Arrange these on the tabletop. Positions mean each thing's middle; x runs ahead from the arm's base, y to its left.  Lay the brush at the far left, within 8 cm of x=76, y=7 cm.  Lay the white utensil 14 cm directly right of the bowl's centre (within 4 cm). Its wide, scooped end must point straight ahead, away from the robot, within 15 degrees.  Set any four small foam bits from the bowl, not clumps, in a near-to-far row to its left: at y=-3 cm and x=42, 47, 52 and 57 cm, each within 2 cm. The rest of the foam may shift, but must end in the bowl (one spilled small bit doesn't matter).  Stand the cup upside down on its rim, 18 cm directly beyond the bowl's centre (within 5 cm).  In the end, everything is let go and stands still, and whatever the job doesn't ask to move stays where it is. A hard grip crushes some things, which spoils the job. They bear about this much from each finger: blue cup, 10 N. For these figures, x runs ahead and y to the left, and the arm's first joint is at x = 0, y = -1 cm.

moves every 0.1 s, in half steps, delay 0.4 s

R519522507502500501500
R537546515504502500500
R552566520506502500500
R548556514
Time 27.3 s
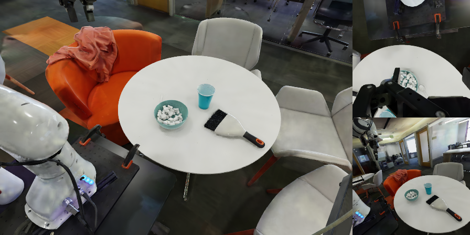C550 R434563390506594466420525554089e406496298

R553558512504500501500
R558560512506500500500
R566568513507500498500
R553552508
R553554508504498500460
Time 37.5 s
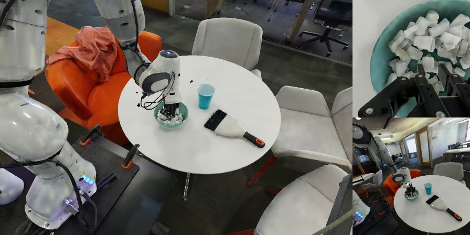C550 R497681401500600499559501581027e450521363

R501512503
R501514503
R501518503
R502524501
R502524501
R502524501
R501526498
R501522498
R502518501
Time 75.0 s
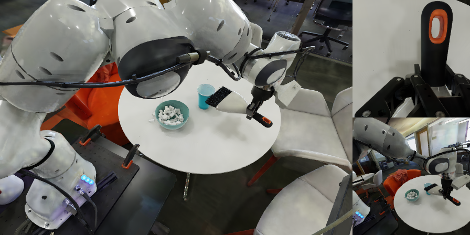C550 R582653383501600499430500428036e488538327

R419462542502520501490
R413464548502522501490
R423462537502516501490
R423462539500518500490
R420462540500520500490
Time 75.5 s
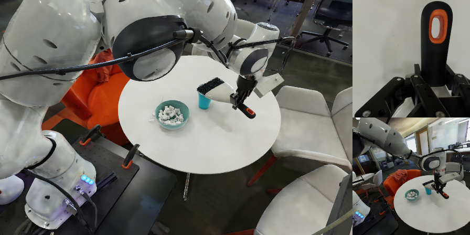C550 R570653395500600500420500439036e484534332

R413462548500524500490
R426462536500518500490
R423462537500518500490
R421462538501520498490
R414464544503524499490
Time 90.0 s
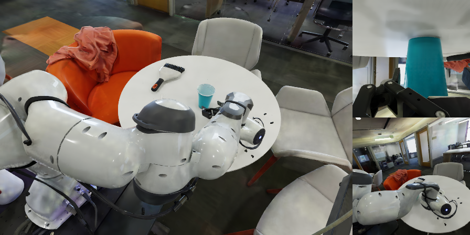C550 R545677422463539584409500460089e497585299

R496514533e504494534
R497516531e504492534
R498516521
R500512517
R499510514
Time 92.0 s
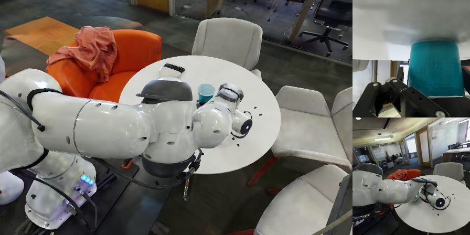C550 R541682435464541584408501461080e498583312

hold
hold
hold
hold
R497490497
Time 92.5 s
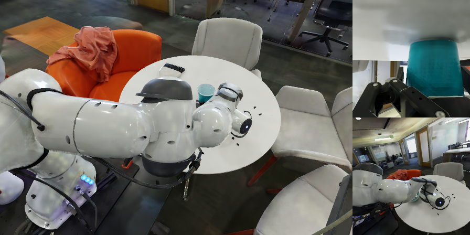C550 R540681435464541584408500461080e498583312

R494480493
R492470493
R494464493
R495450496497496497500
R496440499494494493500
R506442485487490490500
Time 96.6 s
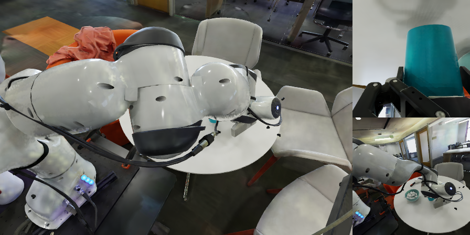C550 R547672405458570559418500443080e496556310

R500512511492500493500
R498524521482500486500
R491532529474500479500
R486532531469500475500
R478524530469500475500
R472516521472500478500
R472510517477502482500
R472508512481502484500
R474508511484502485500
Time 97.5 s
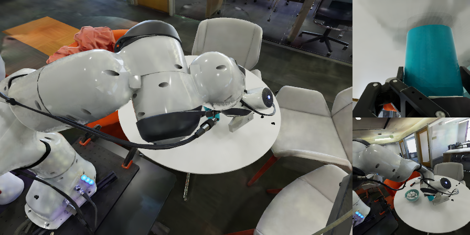C550 R546678411464580549419499442080e496555318

R473510513486502486500
R475514516485502488500
R474518518485502488500
R478526513486502486500
R480530507486502486500
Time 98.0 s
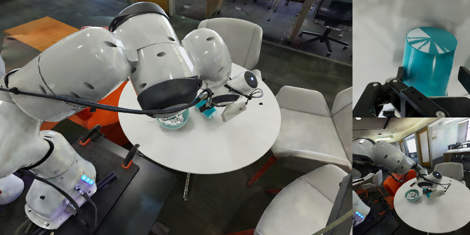C550 R541681417471587539419499442080e493551328

R483522495491502490509
R485512488494502493509
R499502474509504504507
R511498461522504511500
R517496455533502519500
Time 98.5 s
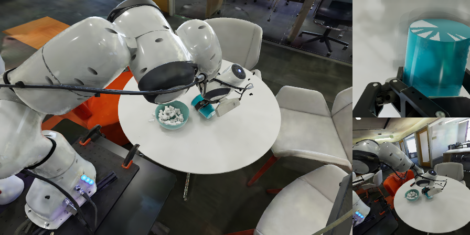C550 R537686422476592531419499441082e492551334

R517496457542502525500
R518498466547502529500
R520498482547502527500
R515498499540502520500
R515502512533502515500
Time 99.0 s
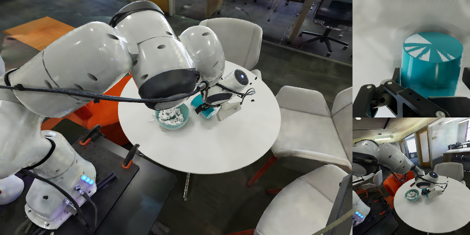C550 R540686415470588538419498442089e493554329

R511502517528502511500
R510500519524500509500
R509500514523500507500
R510500508521502506500
R509500505521502506500
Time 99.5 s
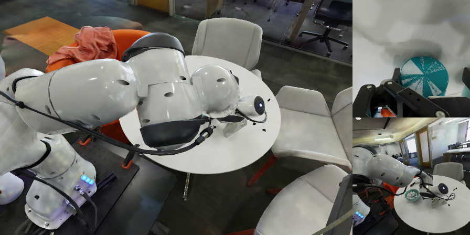C550 R543687409460575552418497442089e497562316

R507498505519502505500
R505496508518502503500
R506492513516502502500
R502490516514502501500
R502488516513502501500
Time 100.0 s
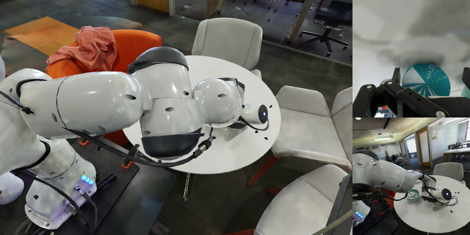C550 R544689407457571556419497442089e498568314

R501486515513502501500
R501488515513502501500
R500490511511502500500
R500496504508502501500
hold
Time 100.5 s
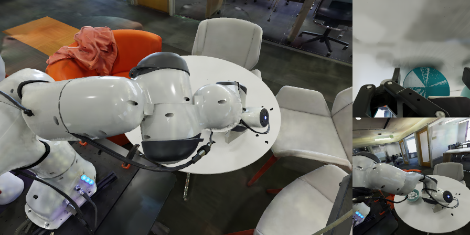C550 R544690408457570557419498442089e498570313

hold
hold
hold
hold
hold
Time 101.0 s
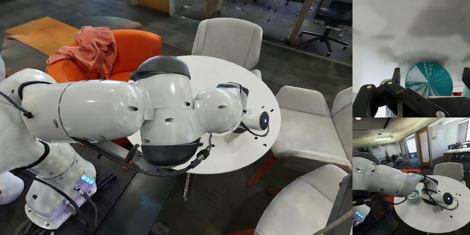C550 R544689409457566562418500443089e499571312

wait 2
R503502503
R506504507
R509504510498502499500
R511506511
R509508510498502499476
R506508507497502501476
R500508511497502501480
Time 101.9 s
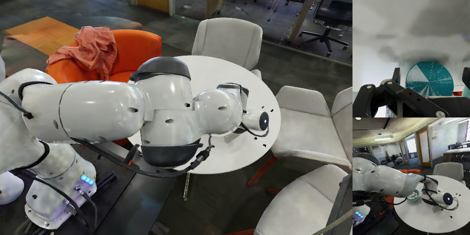C550 R544688409457566562418501443089e499571312

R496508516497502501491
R491506522
R488506525
R489502523
R489500522496506499500
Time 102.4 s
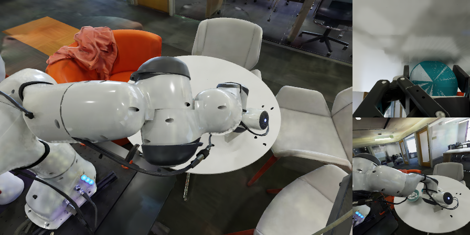C550 R544688411457566562418501442065e499571313

R491494518496506499500
R489486511496506500500
R490480509496506500500
R492476505494504500500
R492472505494504500500
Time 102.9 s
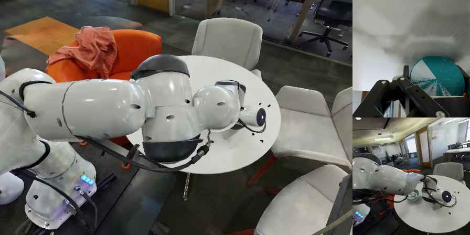C550 R542688415457565562419501442066e499571315

R490468503494504500500
R490468503492504499500
R489468502493504497500
R487470501487504495500
R487470501482504491500
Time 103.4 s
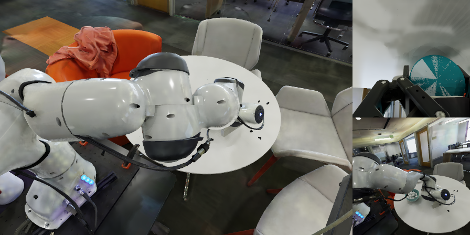C550 R541685418456565563418501442066e498570315

R484472502478504489500
R484472502475502486500
R485476501470502484500
R485480494465502480500
R487482490461502478500
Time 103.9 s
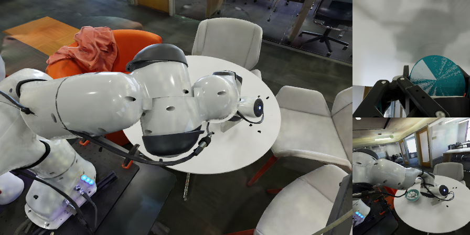C550 R540680420459567561418502443066e498564316

R488482487460500476500
R488480487462500477500
R488478487464502477500
R489476489468502479500
R489476489468502479500
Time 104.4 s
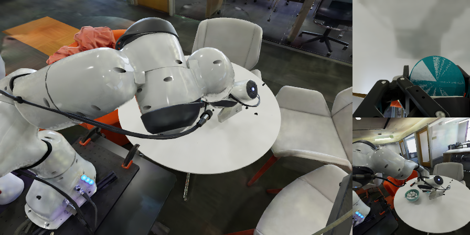C550 R537677425465578552418501443066e495555323

R491476490469502479500
R491476490470504478500
R492476493470504478500
R492474493470504478500
R491474495472504478500
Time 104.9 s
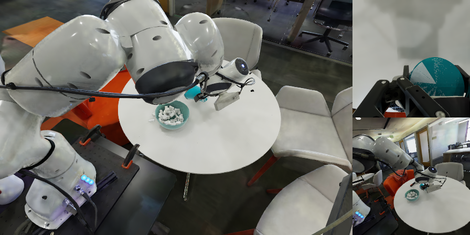C550 R535673428472588539418499442066e490545333

R493472495472504478500
R495472496474504479500
R497472497474504479500
R499478491479502483500
R502484484485502488500
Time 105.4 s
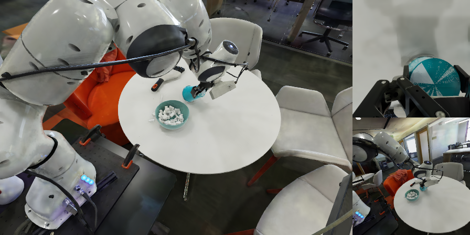C550 R532669431480595525418499442066e483539342

R504488478488502491500
R506492472491504495500
R506494472491504495500
R503494475493504495500
R498492482493502495500
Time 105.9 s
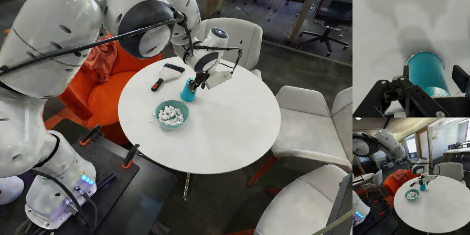C550 R531667434488598518418500442066e479535348

R495492490
R495494496
hold
hold
R502504501
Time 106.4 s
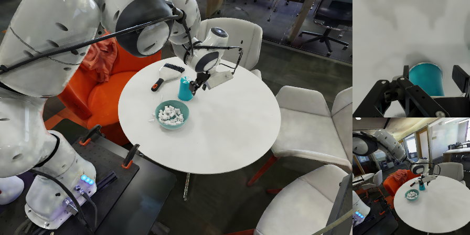C550 R532666431490598515418500443066e478534347

R504504501
R504504501
R503502503
R502502505
R502502505
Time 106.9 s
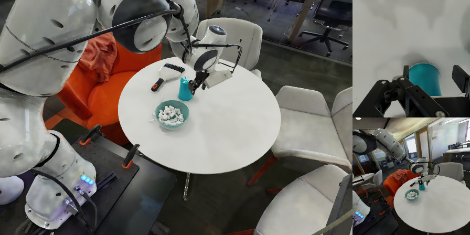C550 R531666430490599514417500444066e477532347

R502502505
R502502505
R482490486500510500500
R463476468496520499500
R446464451494526498500
R425456451491534496466
R409452458489542496466
R425460471493532497469
R421472488493532497480
R418484500493534497490
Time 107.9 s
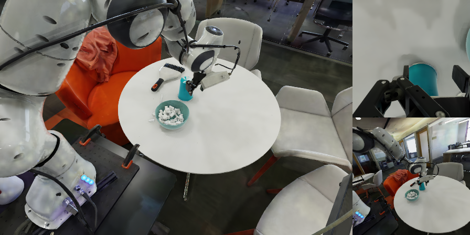C550 R527664427492599512412499453062e473528347

R422492506493534497500
R416496512493534497500
R414496516493534497500
R421496514493532495500
R421500514493534495500
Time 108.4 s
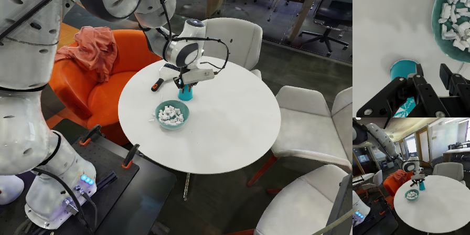C550 R512660427496600507404498472031e464520349

R421506516491538495500
R434506511493534495500
R442526512495524496500
R451542511497516497500
R460552510497512497500
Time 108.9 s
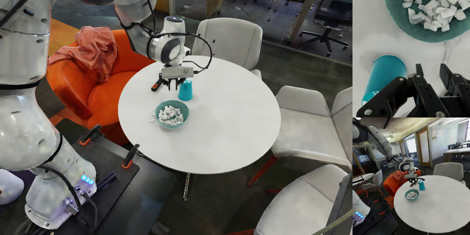C550 R496662432498600503400498493031e456518355

R476546508498508499500
R484550507
R493548506
R497546507
R497544507
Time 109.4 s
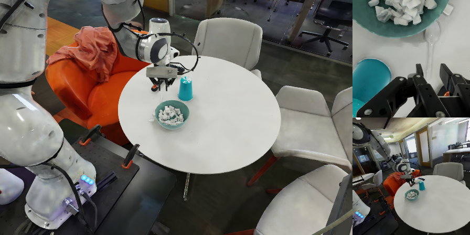C550 R485667435500600500400500504031e451519360

R498540510
R499534513
R501530513
R501530513
R502530511
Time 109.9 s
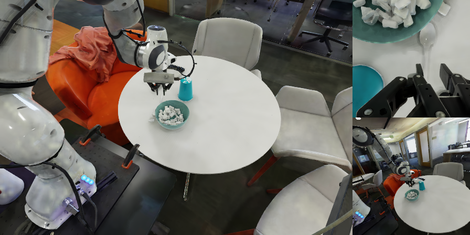C550 R482673434499600500400499505031e452522363

R502528511
R503522510
R505516510
R505512508
R507510509
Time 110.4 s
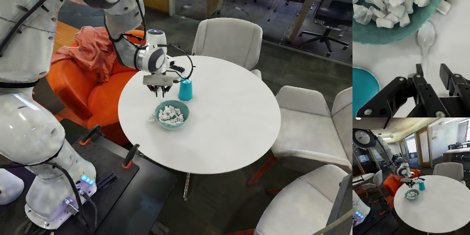C550 R481677435499600500400499505031e452525365

R505510508
R505510508
R502508505
R501506503
hold
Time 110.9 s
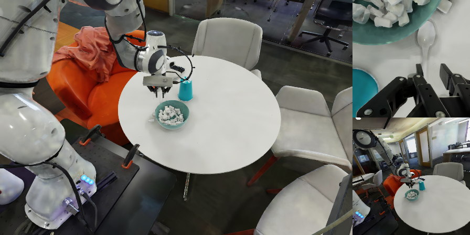C550 R481678435499600500400499505031e452526366

hold
hold
hold
hold
hold
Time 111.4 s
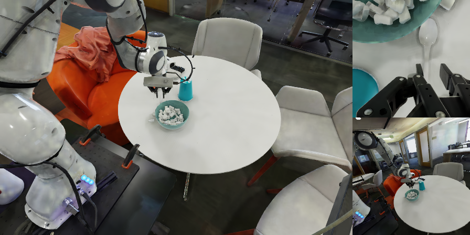C550 R482680436500600500400500505031e453527367

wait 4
R502516501
R504532501
R505542504
R505548504
R504546506
R502542507
R503530508
R502526505
R501522503
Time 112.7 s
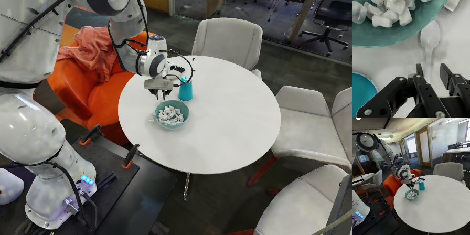C550 R482684436500600500400500505031e453530369

R501518503
R501518503
R501516503
R501518503
R501518503
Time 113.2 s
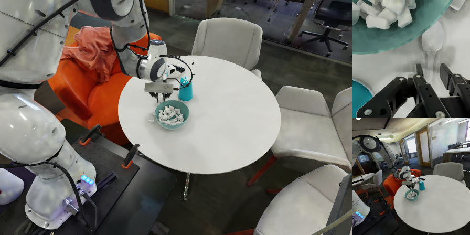C550 R482688435499600500400499505031e454533371

R501516503
R501512503
R502510505
R502510505
R501510503
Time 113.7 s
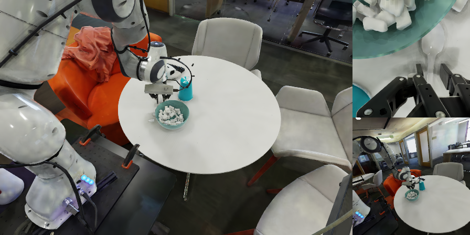C550 R482690435499600500400499505031e455534371

R501510503
R500510500
R500510500
R498510499
R498510499
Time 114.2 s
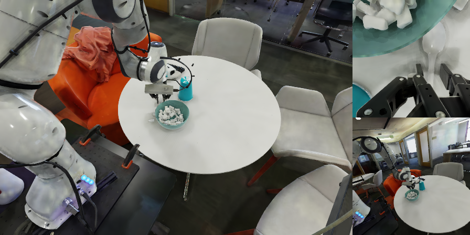C550 R482690436500600500400500505031e454534371

R498510499
R498510499
R498510499
R499506497
R499502497
R499502497500498500469
R498502499500498500469
R499502497500500500473
R500498494500500500484
R501496492500500500491
R501496492500500500491
R501496492500500500491
